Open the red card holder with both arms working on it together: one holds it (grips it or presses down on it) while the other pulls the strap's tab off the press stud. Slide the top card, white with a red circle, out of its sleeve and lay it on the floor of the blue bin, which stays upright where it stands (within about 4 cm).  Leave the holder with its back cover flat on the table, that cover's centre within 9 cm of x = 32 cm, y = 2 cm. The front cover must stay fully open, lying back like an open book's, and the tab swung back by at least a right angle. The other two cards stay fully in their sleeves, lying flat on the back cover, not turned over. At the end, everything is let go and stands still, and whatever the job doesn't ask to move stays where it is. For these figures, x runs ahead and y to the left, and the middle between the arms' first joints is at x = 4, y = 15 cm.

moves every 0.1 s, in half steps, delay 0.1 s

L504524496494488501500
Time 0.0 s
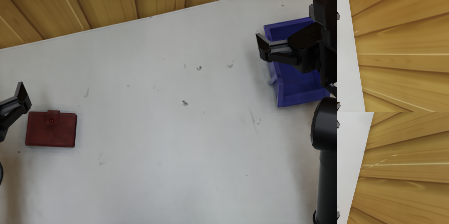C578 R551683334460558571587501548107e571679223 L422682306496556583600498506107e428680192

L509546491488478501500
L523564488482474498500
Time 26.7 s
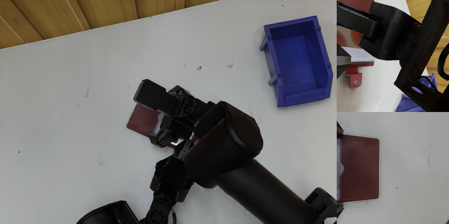C578 R495736297457588519540500591095e568679227 L512730282534552578592500460000e424679192

R502504500500502500480 L501508494
R502502500500502500480 L501508494
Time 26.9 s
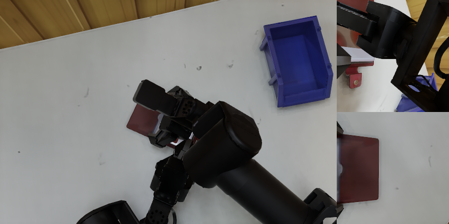C578 R495736298457588519541500591093e568679227 L512730282534552578592500460000e424679192

R500502500500502500485 L501508494
R502502500500502500491e506498505 L501508494
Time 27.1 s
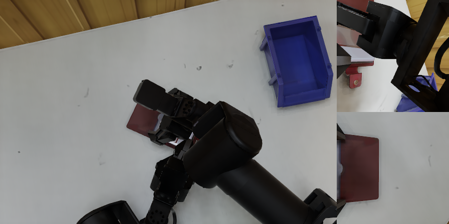C578 R495736298457588519541500591085e568679227 L512730282534552578592500460000e424679192

R502502500500502500491e508498505 L500506496
R504502500500500500491 L498506496
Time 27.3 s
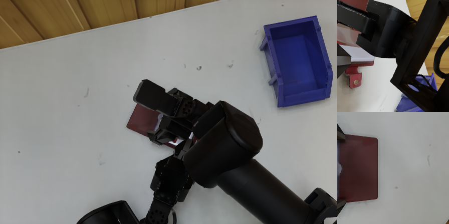C578 R495736298457588520541500591085e568679227 L512730282534552578592500460000e424679192

L499508494
L498506496
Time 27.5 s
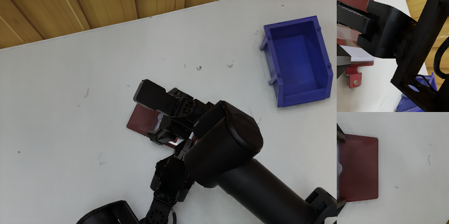C578 R495736298457588520541500591085e568679227 L512730282535552578591500460000e424679192

L498506496
L498506496
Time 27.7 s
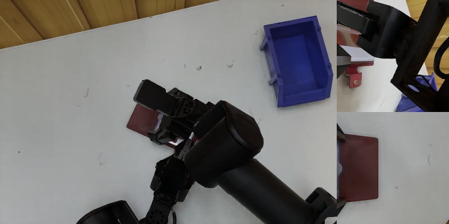C578 R495736298456588520541500591085e569679227 L512730282535552578591500459000e424679192

L498506496
L498506496
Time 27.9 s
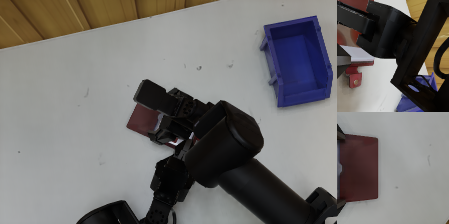C578 R495736298456588520541500591085e569679227 L512730282535552578591500459000e424679192

L498506496
L498506496
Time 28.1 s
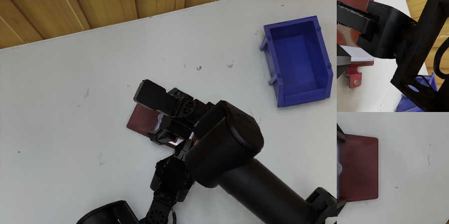C578 R495736298456588520541500591085e568679227 L512730282535552578591500459000e424679192

R487500507 L498506496
R473500514 L498506496
R460498517 L498506496
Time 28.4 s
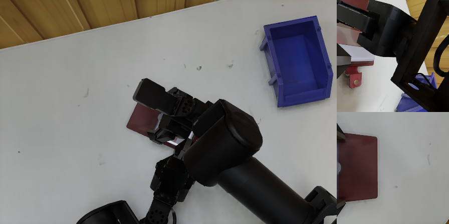C578 R493737299457588519542500591085e567679229 L512730282535552578591500459000e424679192

R456494516 L498506496
R468466523500494500490 L498506496
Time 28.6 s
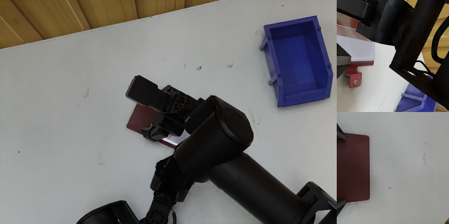C578 R490737300457588519542501591085e564679231 L512730282535552578591500459000e424679192

R479440530500488498490 L498506496
R511434537504486496490 L499500494498502500540
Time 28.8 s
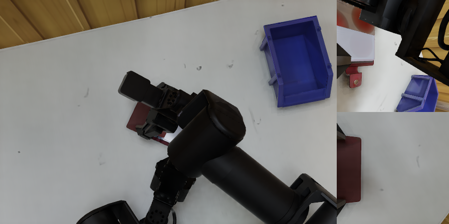C578 R488733301457589516539502592085e563678235 L512730282535552578591500459000e424679192

R535442531504484498490 L499494492498502500540
R542454524502486498490 L496490496500500502540
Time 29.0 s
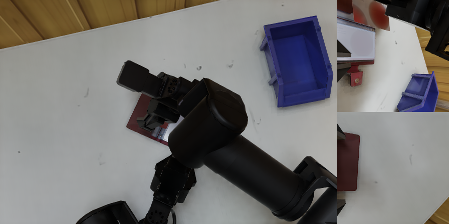C578 R490727305457589515534501594085e566676241 L512730281536553577591499459019e423679192

R547464518502486498490 L498484500502498500531
R555472513502484498490 L502478500502500498519
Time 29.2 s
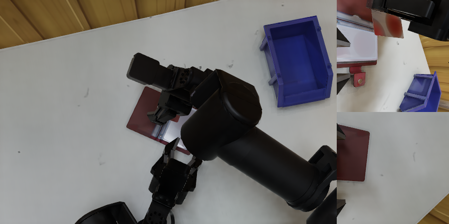C578 R496723307457590512528501596085e574673244 L511730280535553577591500459051e423679192

R565476516502486496490 L502478498500500498508
R565474516502488498490 L502476500
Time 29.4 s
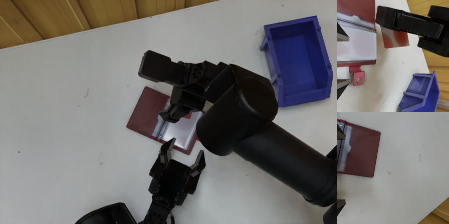C578 R503721308458590510523500597085e580670245 L511728279535554577591500458059e422679192

R563472516502488498490 L502474502
R563476512500488498490 L500476504
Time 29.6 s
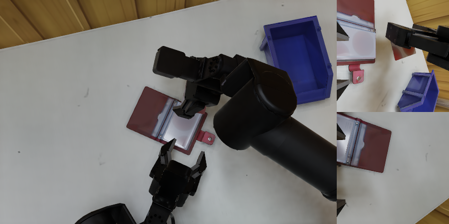C578 R508719309458590509520500598085e584668246 L512727279535554577591500458059e422679191

R563478512500486498490 L498476504
R567478514502486498490 L498476502
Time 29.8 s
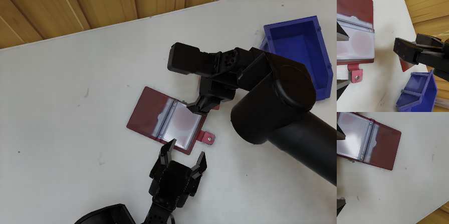C578 R517717310459591506514500599085e592664246 L511725279535554577591500458059e421679191

R565478514502488498490 L500476502
R565482514500488496490 L500476500
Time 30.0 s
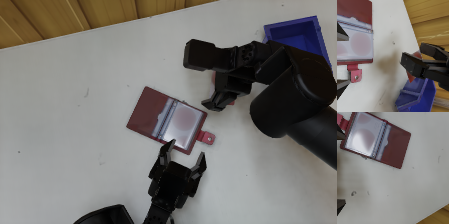C578 R524714312459591505509499600085e597660246 L511724278535554577591500458059e421678191

R567486518500486496490 L498474498
R568490520500488498490 L500474496
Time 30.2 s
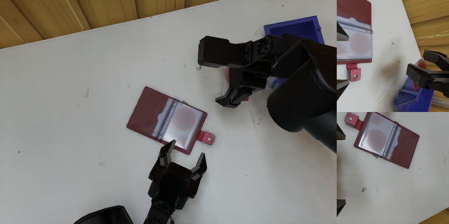C578 R529713313460592503505499600085e600658246 L511723278535554577591500458059e420678191

R568494522500488498490 L500474496
R568496524500488496490 L500472496
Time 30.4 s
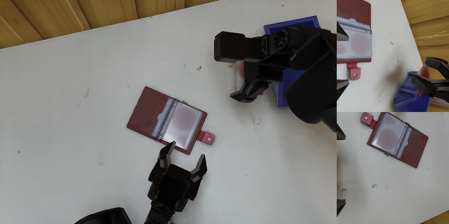C578 R536712315461592501500499600085e604654245 L511721277535554577591500458059e420678190

R566498526500488496490 L498474496
R564498528500488498490 L500474498
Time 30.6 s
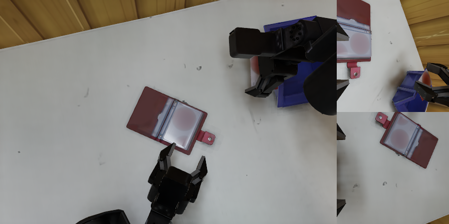C578 R543713317462593499496499600085e607651245 L511719276535554577591500458059e419678190

R563498532500488498490 L498474498
R560498529500490498490 L500474498
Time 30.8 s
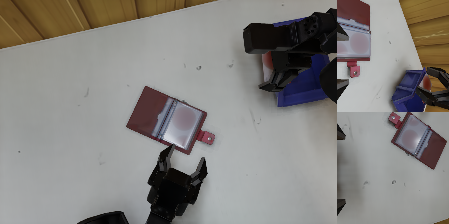C578 R550713320463593497491500600085e608649246 L511718275535554577591500458059e419678190

R536496519 L500480500
R529496517500496498490 L500482500
